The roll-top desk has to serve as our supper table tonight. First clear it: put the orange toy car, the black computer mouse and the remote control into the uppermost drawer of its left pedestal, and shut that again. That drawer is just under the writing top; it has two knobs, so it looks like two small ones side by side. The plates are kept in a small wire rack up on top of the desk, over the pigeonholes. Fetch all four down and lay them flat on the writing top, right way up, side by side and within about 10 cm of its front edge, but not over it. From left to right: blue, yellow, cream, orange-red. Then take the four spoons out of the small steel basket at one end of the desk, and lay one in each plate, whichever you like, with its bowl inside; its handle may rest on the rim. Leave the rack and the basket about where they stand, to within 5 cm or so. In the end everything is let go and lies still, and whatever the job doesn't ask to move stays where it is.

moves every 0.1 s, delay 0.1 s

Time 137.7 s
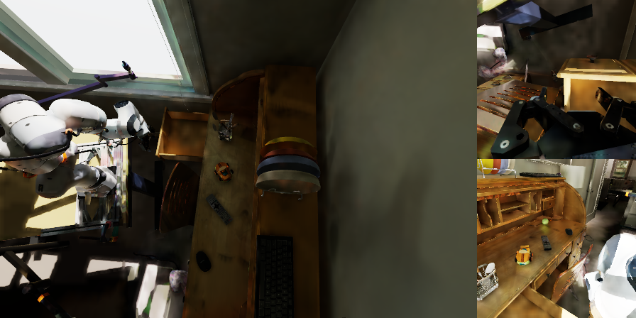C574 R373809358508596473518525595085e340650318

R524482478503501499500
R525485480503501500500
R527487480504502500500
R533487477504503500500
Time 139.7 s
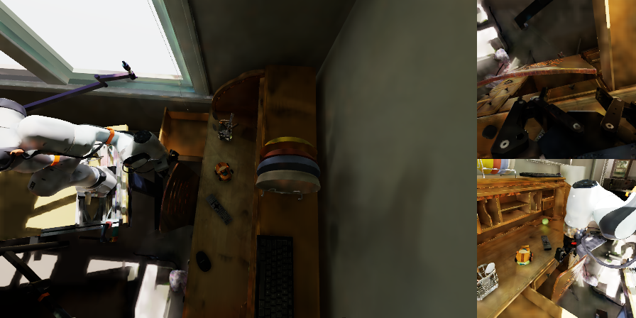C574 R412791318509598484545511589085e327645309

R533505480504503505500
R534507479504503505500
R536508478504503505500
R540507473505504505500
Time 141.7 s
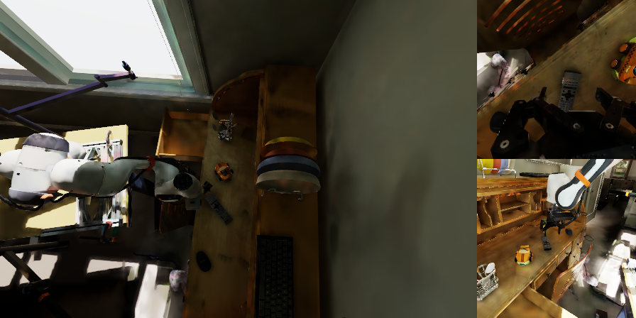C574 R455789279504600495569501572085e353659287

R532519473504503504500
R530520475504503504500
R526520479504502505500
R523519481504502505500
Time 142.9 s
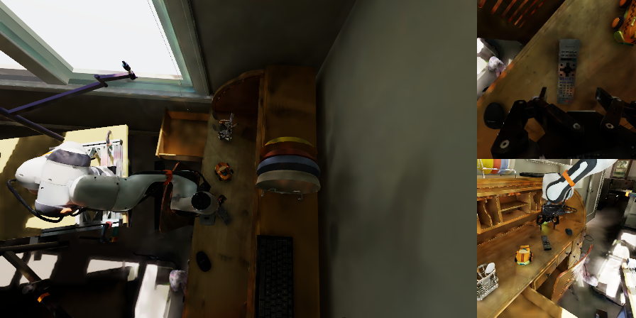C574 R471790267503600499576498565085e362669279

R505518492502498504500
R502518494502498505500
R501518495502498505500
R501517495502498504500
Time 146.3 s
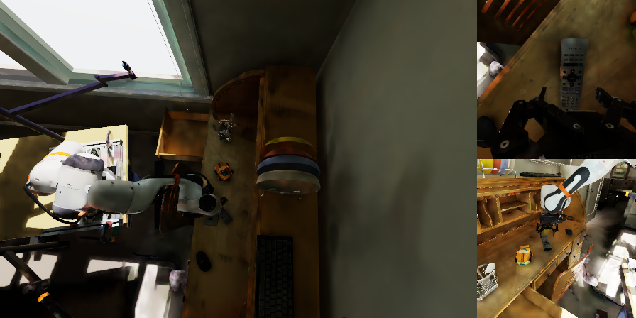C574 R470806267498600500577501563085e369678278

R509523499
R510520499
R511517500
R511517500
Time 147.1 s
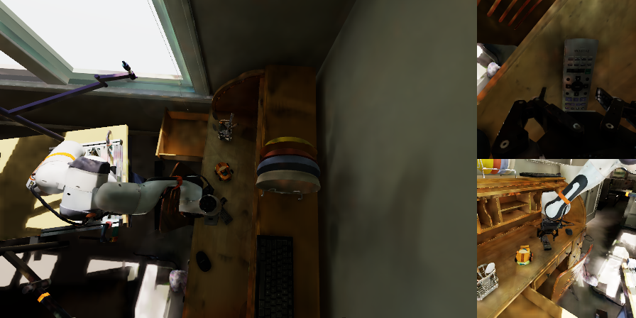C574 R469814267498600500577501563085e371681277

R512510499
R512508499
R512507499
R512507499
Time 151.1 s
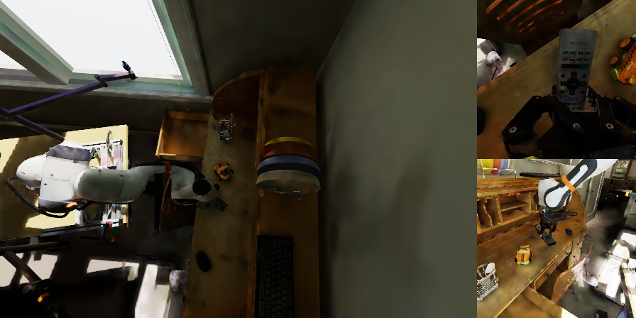C574 R461796283497600499556503583051e362667284

R483489533503481497490
R483488536502479496490
R486489531502481496490
R485489534502480496490
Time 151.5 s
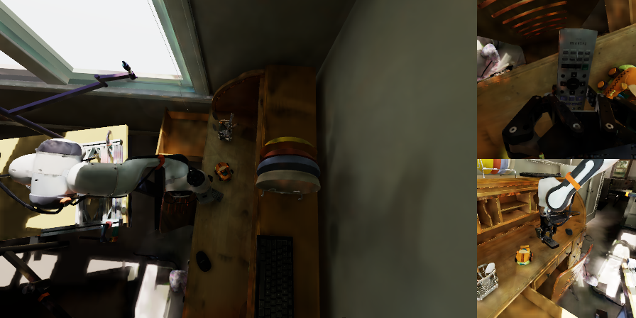C574 R455794293496600499540502592051e358663286

R484488535502479497490
R487490530502482497490
R486490532502481496490
R485490535502479496490
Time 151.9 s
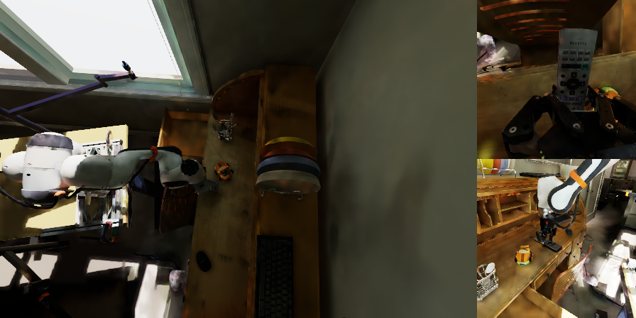C574 R448793303496600499523502597051e354659289

R488490530502481496490
R487490533502480496490
R487490535503479496490
R490491530503482496490
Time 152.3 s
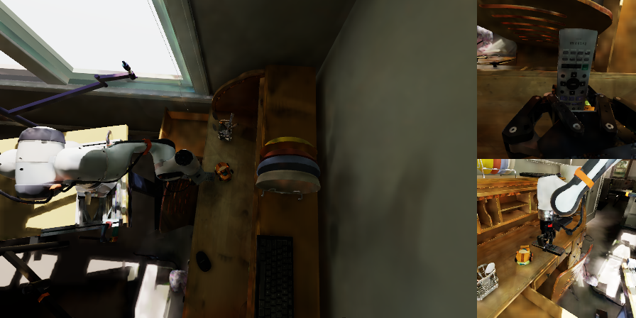C574 R442792313496600498503502600051e351656293

R489491533503481497490
R487491536503479497490
R491491532503482496490
R489492536503481496490
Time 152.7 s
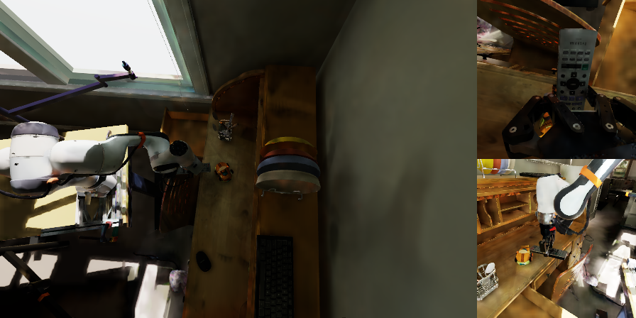C574 R435791323496600498484501599051e348654296

R488492538503480496490
R491493534503482497490
R490493537504481497490
R490493540504479496490
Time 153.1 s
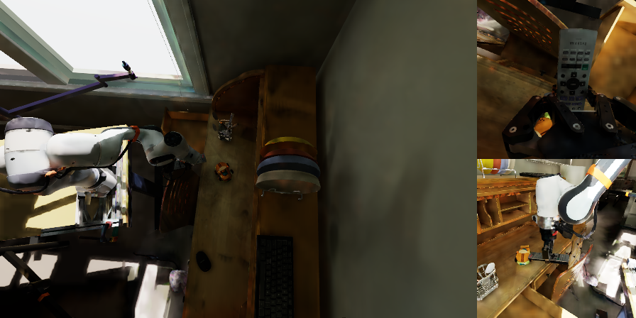C574 R429791331496600497466501594051e346652298

R493493536504482496490
R491494539503481496490
R489494541503479497490
R493494537503482497490
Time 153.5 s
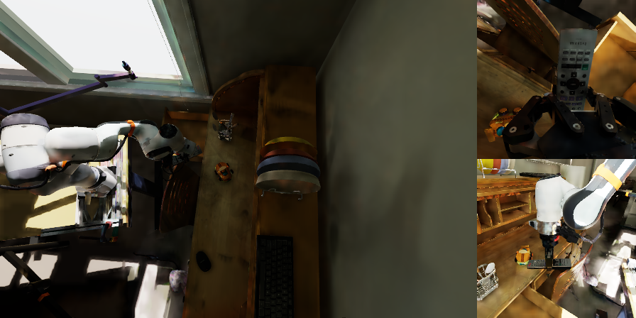C574 R423792341496600497449500586051e344651301

R492495540503481496490
R491496542504479496490
R494496537504481496490
R493497539503480496490
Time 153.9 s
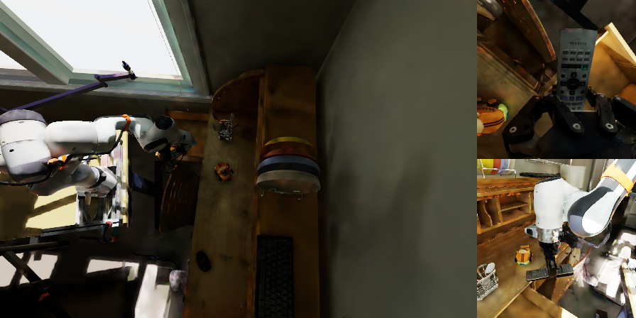C574 R416792351495600498435499576051e344651304

R493497541503479496490
R495497538503481496490
R493499543504480496490
R492501546504478497490
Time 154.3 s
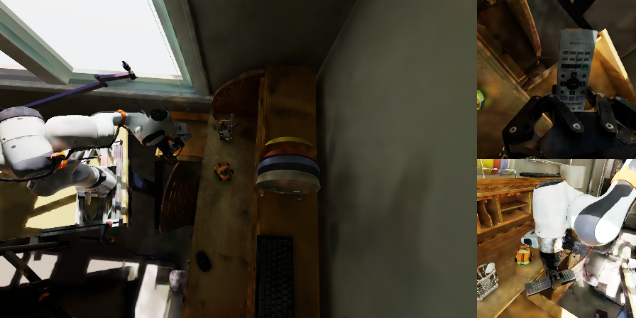C574 R411793359496600496422500563051e344651306

R495501542505481497490
R493503546505480498490
R492504549506479498490
R494504546506481499490
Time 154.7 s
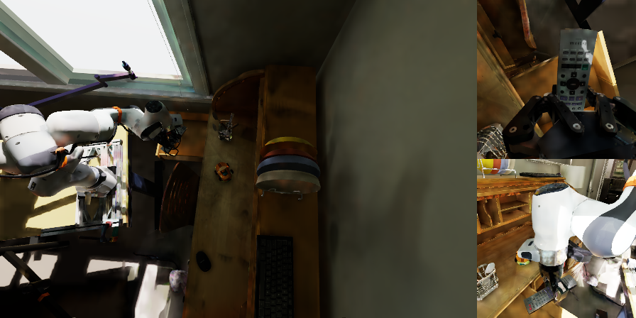C574 R405795368498600494411501546051e345651308

R493507549506480499490
R493509551506479499490
R496509549506481499490
R498518547507483500490
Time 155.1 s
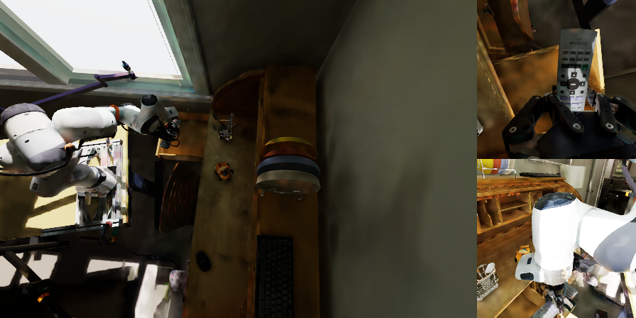C574 R398798377499600494404501529051e349654311

R500526545507485500490
R500535544507485500490
R503529538506489501490
R505534534506493501490
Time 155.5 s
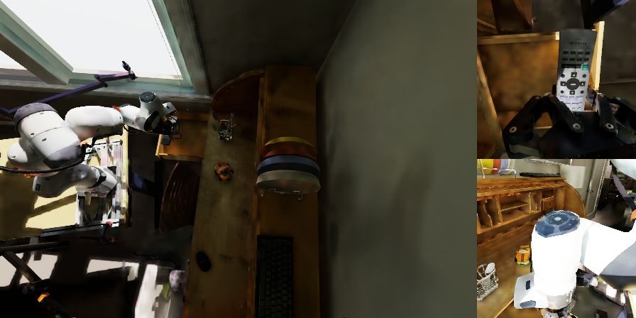C574 R394806384499600494401500513051e355658314

R508538530506496500490
R509544528506497500490
R508538526506499500490
R509540525506500500490
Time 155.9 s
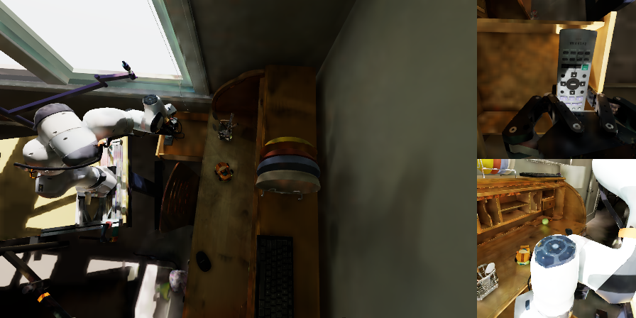C574 R393817386499600494400499508051e363666317

R510543524506501500490
R511548522505501499490
R510540521505501500490
R509543521505501500490
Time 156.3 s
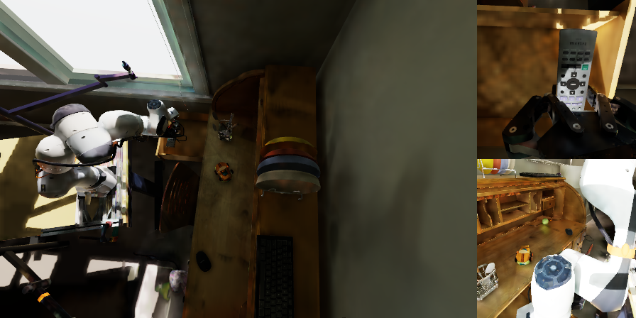C574 R393828386499600495400499508051e369673321

R509545521505501500490
R510548521505501499490
R509543521505501499490
R508540520505501499490
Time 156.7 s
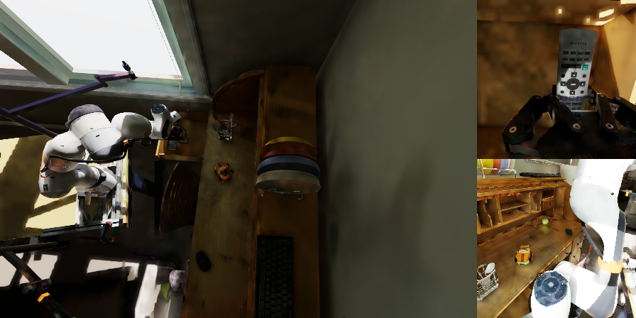C574 R394839387499600495400499508051e374682326

R508535520505501499490
R508532519505501499490
R508528519505501500490
R507524518505501500490
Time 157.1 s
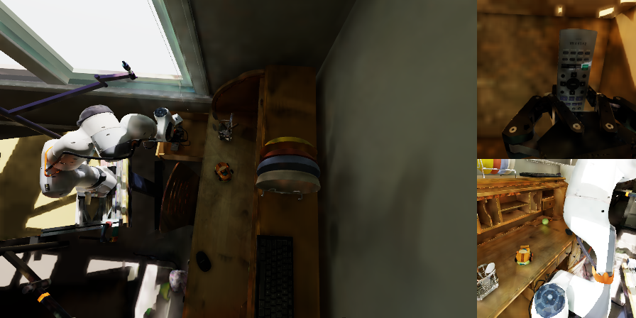C574 R394848387499600495400499508051e377688329

R507521518505501499490
R507519517505501499490
R506517517504501499490
R506516517504501499490
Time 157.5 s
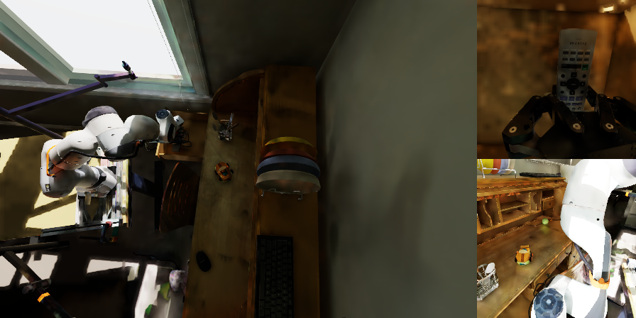C574 R394852388499600496400499508051e378692330

R506516516504501499490
R506514516504501499490
R505512516505501499490
R505509516505501499490
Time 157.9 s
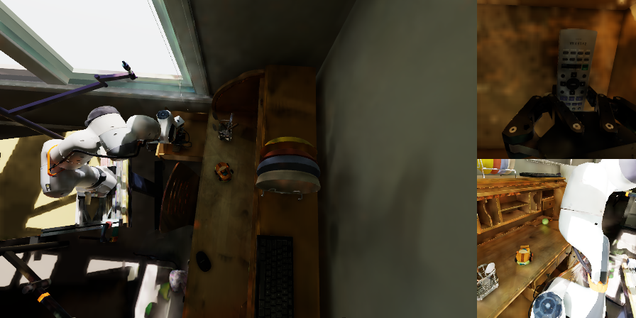C574 R394854388499600495400499508051e379694331

R505507515505501499490
R505506515504501500490
R505506515504500500490
R504506513503500500490
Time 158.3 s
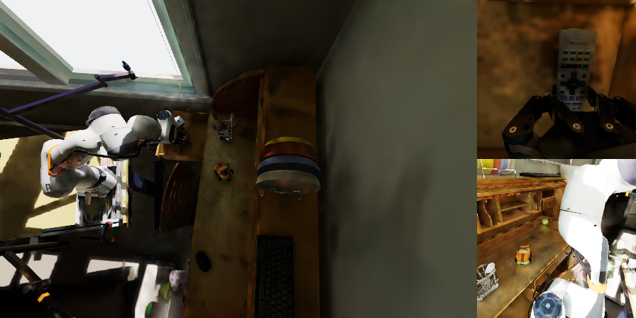C574 R395855389499600497400499508051e379695332

R502505510
R500503505
R500501502
hold
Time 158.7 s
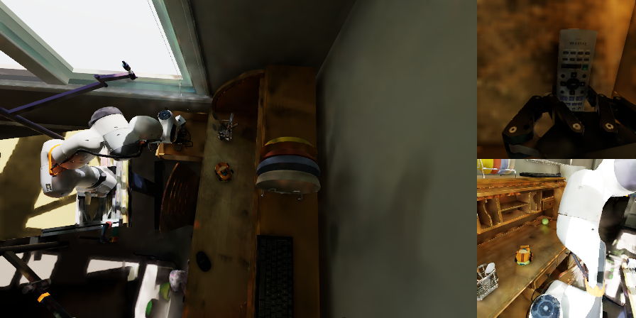C574 R396857392499600499400499509051e380697332

R500498499
R500498499
R500498499
R500498499
R500498499
R500498499
R500498499
R500498499
R500498498
R500498498
R500498498
R500498498
R499498498
R499499498
R498499498
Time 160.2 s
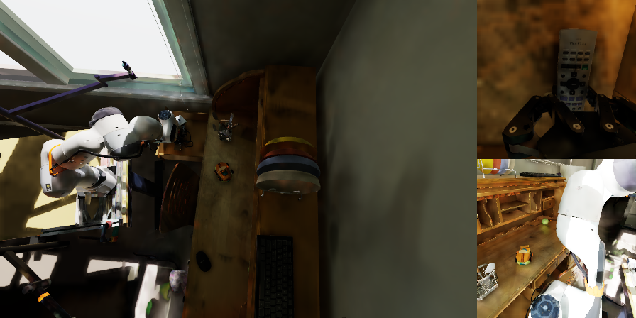C574 R396856392499600499400499509051e380697332

R498499498
R498499498500500500515
R499499498500500500515
R499499499500500500515
R500499499500500500510
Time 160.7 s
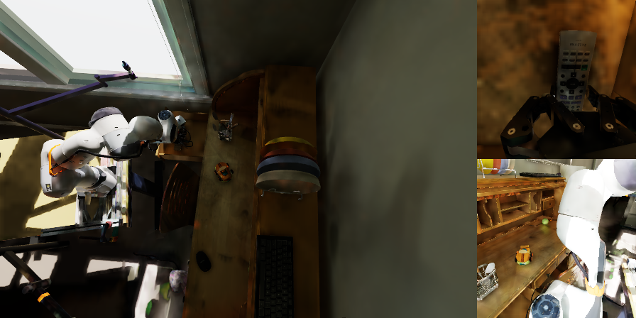C574 R396856392499600499400499508064e379696332

R499478500
R499457500
R498435499
R498422496
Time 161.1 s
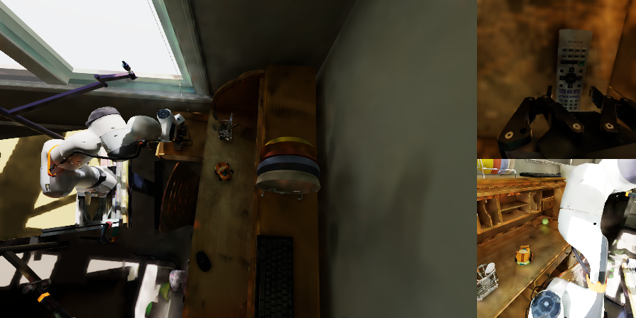C574 R396848393499600501400499508066e377690329

R496415493
R494415491
R495417485
R497419478
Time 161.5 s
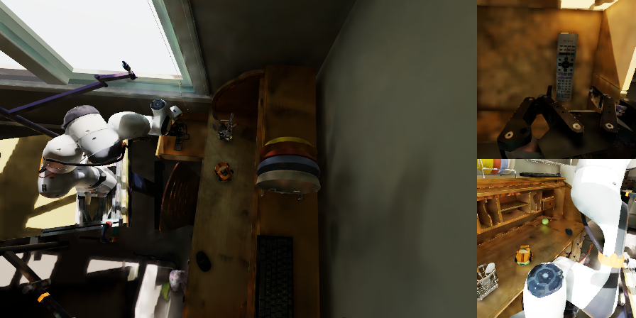C574 R396823393499600501400499508066e369673320

R503427463498498500500
R508435450499497500500
R511453445499496500500
R512467446499496499500
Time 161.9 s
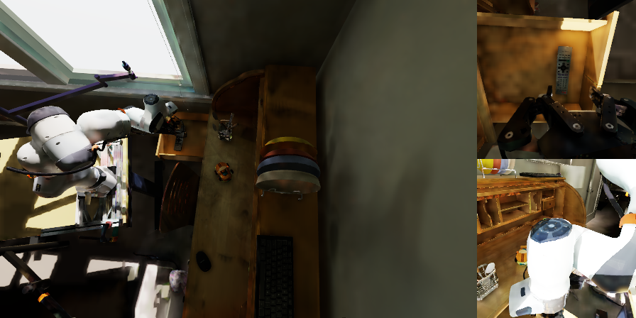C574 R398803382499600500400499505066e357659311

R511478451500496499500
R508484467
R510486470502497500500
R513487471502497499500
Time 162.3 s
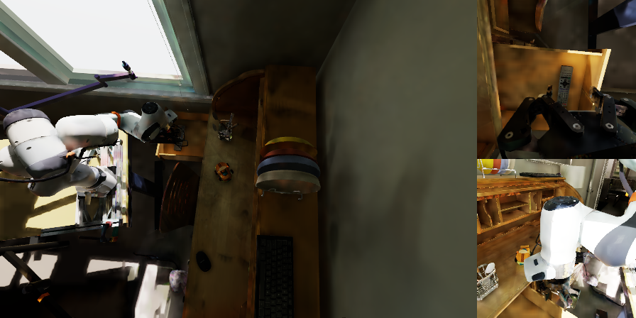C574 R400799367498600497400498501066e347653305

R516486466502497499500
R515488474503498499500
R517488473503498498500
R518487472503497498500
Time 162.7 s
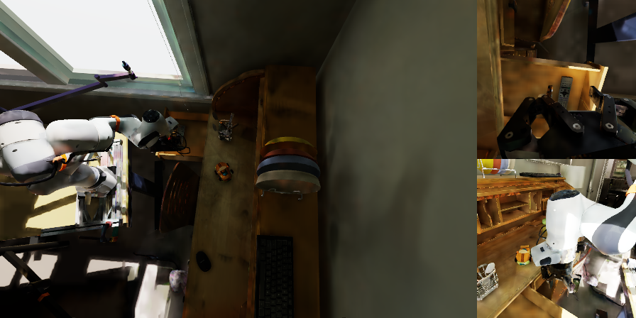C574 R403797355497600497400497497066e342650302

R520486467503497498500
R518487475503498497500
R519487473503498497500
R520487472503497497500
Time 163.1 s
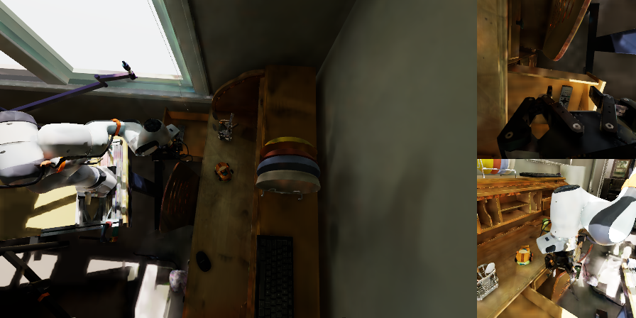C574 R405796343497600497400497494066e338648301

R522486467503497497500
R521487475503497497500
R522488473503497497500
R522488472503497497500
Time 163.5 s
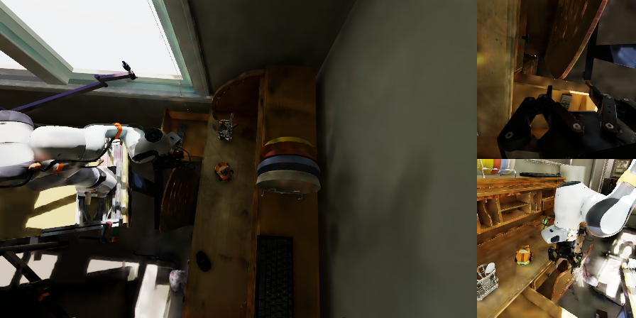C574 R408794332497600497401497490066e335647300

R524487467503497497500
R522488474502498497500
R522488473502497497500
R523488471502497498500
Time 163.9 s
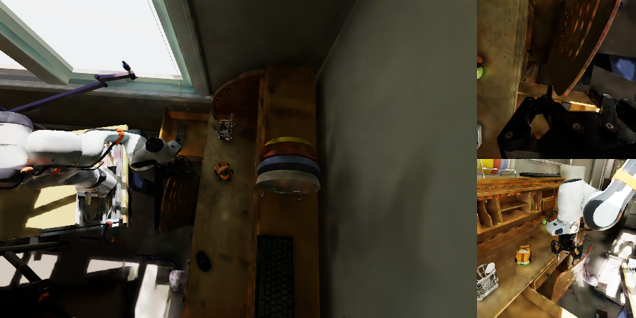C574 R411793321498600497401497486066e333646299

R526487466503497498500
R525487472503498498500
R527487470503498498500
R528488469503497498500
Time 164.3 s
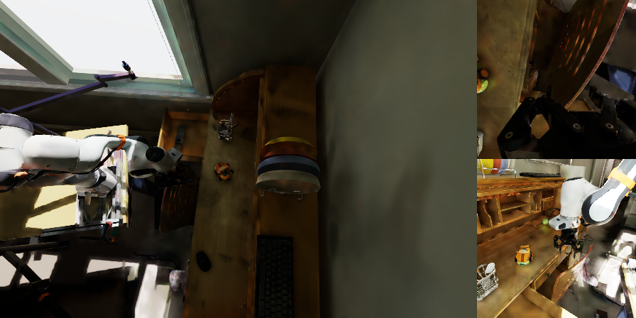C574 R414792309498600496402497483066e332646297

R530488464503497498500
R528489471504497498500
R528491470504497498500
R529493468504496498500
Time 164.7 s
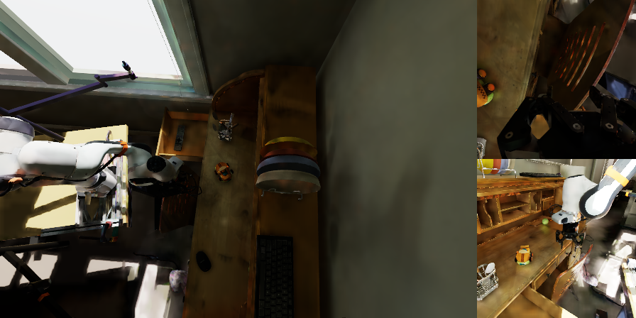C574 R417790298498600496402497480066e332647294

R531493463504496498500
R529494471505497498500
R529495469505497498500
R530496467505497499500
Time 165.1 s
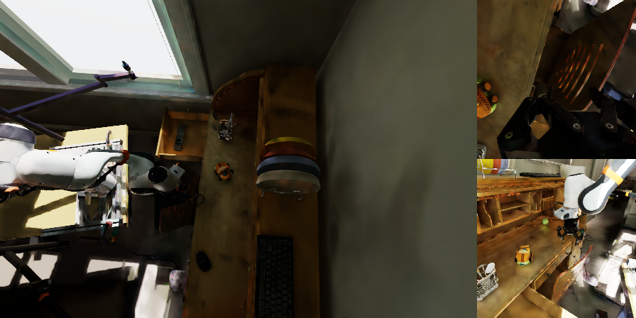C574 R420789287498600495403497476066e333648289

R531497462504496499500
R529497469505497498500
R530499468505497498500
R530500465505497498500
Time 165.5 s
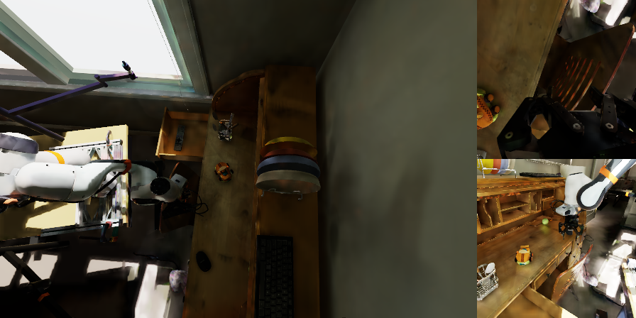C574 R423788276498600496404497472066e334650283

R531500459504496498500
R529500467504497498500
R529502465504497498500
R529503463504497499500
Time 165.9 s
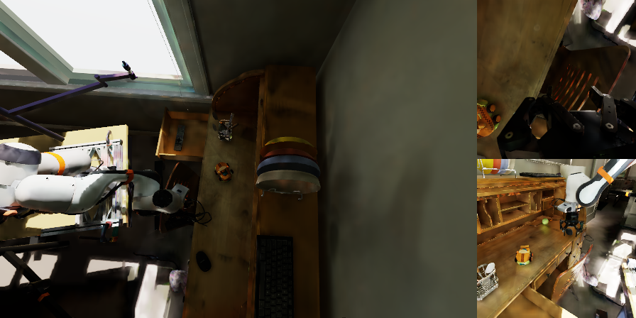C574 R427788265498600496405497469066e335653277

R530503458504496499500
R528503465504497498500
R528505464504497498500
R528506462504497498500
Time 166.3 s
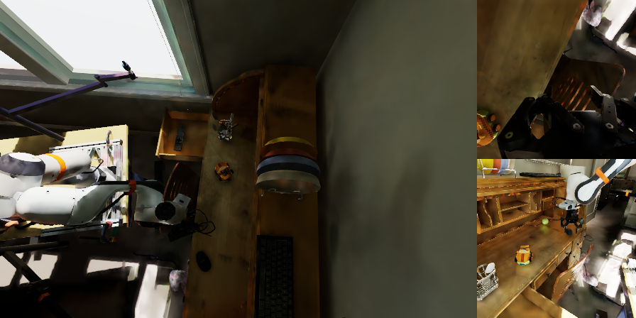C574 R431788253498600496406497465066e337656271

R529506456504497499500
R527506463504498499500
R528508462504497498500
R529509460503497498500
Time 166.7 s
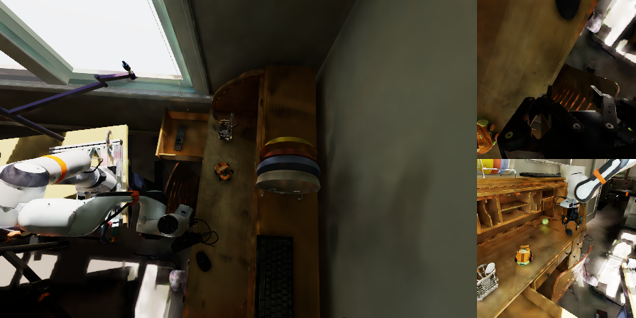C574 R434789242498600497408497462066e338660265

R529509456503496498500
R527509463503497499500
R527510462503497499500
R528511460503497499500
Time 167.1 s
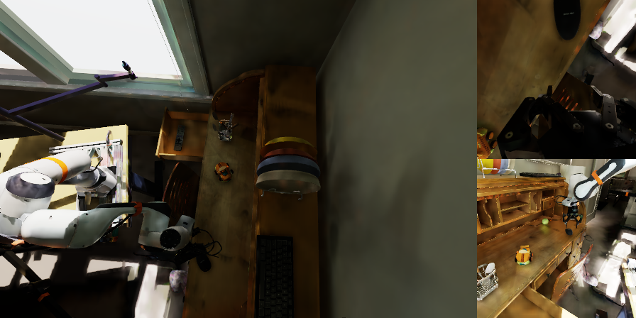C574 R437789230499600497409498458066e340665259

R529511455502496499500
R527511463502497499500
R527512462503497499500
R528513460503497499500
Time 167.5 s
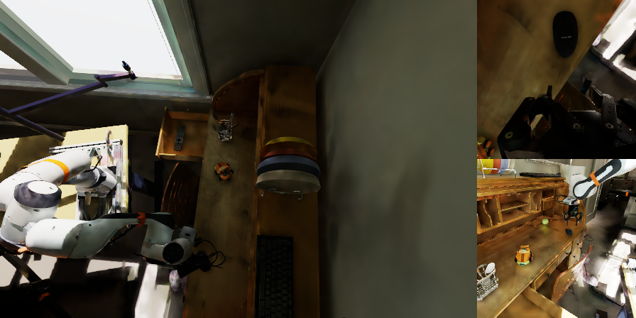C574 R441790219499600497411498455066e342671254

R528513456502497499500
R526513461502497499500
R525514465502498499500
R523513470502498500500
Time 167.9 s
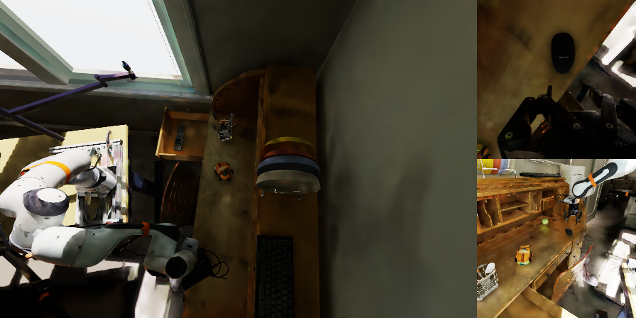C574 R444791208500600498412499452066e344677250

R522513473
R521512476502498500500
R519512480
R517512483
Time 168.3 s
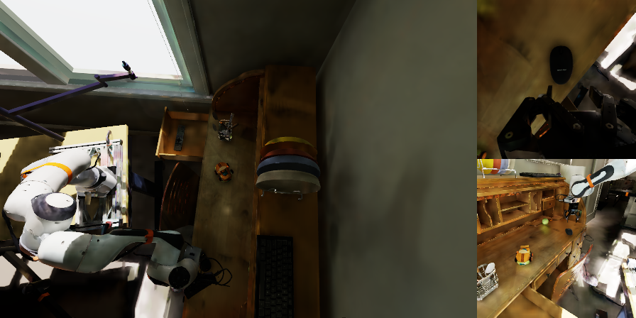C574 R447791201499600498413499450066e347682248

R516512485
R515511486501499499500
R514511487
R513511487
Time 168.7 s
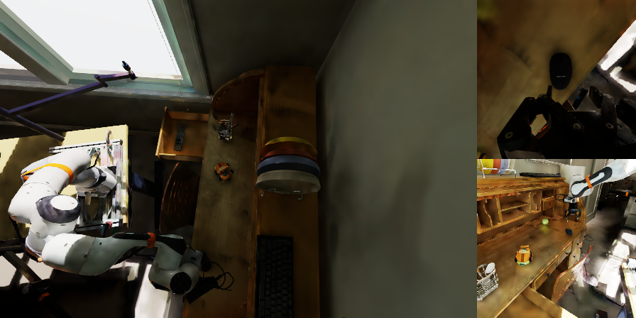C574 R449792198500600499414499449066e348685247

R512511489
R511511492
R511511495
R510510497
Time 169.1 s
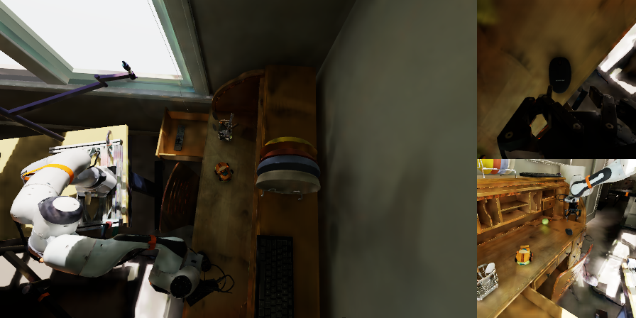C574 R449792196500600499414499449066e349687246

R510510497
R509510497
R509509497
R507505497
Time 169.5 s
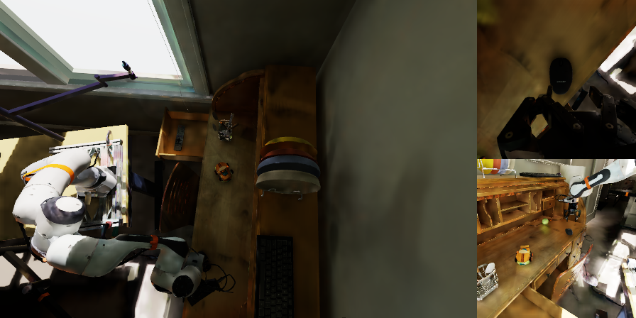C574 R450794196499600499414499449066e350688246

R504501497
R502498497
R500497499
R499497501
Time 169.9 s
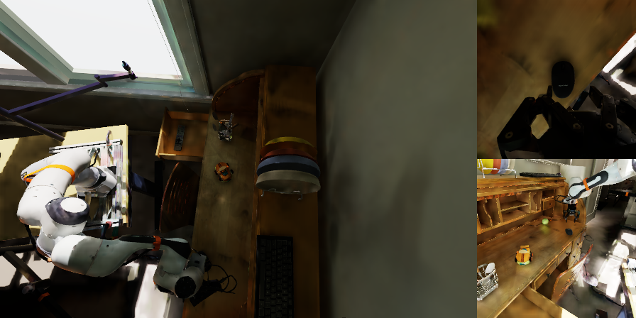C574 R452795195500600499414500449066e352690246

R499499502
R499499503
R499499503
R499499503
R499499502
R498499502
